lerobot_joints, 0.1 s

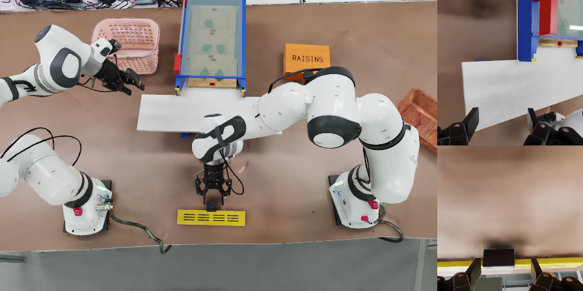R joints 67 37 10 -115 53 125 39, -41 27 26, -74 3 -67, -6 -100 2, 66. L joints -48 -37 26 -161 -22 138 -5, 329 300 268, -3 -53 -85, -5 -85 53, 66. Camera -304 -4 1267, 38 1 -93, -2 -100 -1
{"right_j1.pos": 67.0, "right_j2.pos": 36.9, "right_j3.pos": 10.3, "right_j4.pos": -114.9, "right_j5.pos": 52.9, "right_j6.pos": 124.9, "right_j7.pos": 38.6, "right_grip.pos": 75, "left_j1.pos": -47.5, "left_j2.pos": -36.5, "left_j3.pos": 25.8, "left_j4.pos": -160.8, "left_j5.pos": -21.6, "left_j6.pos": 137.5, "left_j7.pos": -4.7, "left_grip.pos": 75}

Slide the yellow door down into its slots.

{"right_j1.pos": 67.2, "right_j2.pos": 39.6, "right_j3.pos": 10.5, "right_j4.pos": -112.1, "right_j5.pos": 52.3, "right_j6.pos": 124.7, "right_j7.pos": 37.5, "right_grip.pos": 75, "left_j1.pos": -47.5, "left_j2.pos": -36.5, "left_j3.pos": 25.8, "left_j4.pos": -160.8, "left_j5.pos": -21.6, "left_j6.pos": 137.5, "left_j7.pos": -4.7, "left_grip.pos": 75}
